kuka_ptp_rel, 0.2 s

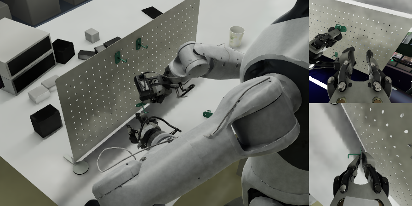R joints -55 -76 43 -97 -77 -14 66, 470 32 143, 52 40 -75, 82 -48 32, 5. L joints 29 -29 19 -122 170 -36 -43, 403 162 175, 89 -32 -33, 23 93 -30, 31. Camera -142 739 989, 46 -58 -67, -78 -63 0

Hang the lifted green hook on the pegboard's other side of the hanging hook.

R: PTP_REL {A1 2.94, A2 3.59, A3 2.01, A4 -2.86, A5 7.67, A6 -8.60, A7 3.22}
R: GRIP(0.0)
L: PTP_REL {A1 -0.19, A2 -9.36, A3 2.58, A4 3.23, A5 0.17, A6 -5.26, A7 -5.20}
L: GRIP(31.8)
